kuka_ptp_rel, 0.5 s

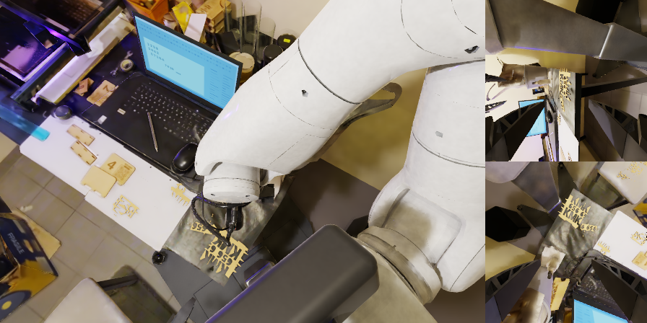R joints -122 84 129 -134 63 13 30, 220 -56 230, -1 0 -100, 63 78 -1, 88. L joints 73 -2 16 -107 69 6 47, 86 193 66, 32 -84 -43, -16 40 -90, 88. Camera 113 7 848, 26 -19 -95, -59 -81 0

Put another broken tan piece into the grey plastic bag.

R: PTP_REL {A1 -10.47, A2 8.33, A3 -0.38, A4 6.32, A5 -3.54, A6 0.62, A7 -6.07}
R: GRIP(89.5)
L: GRIP(87.7)
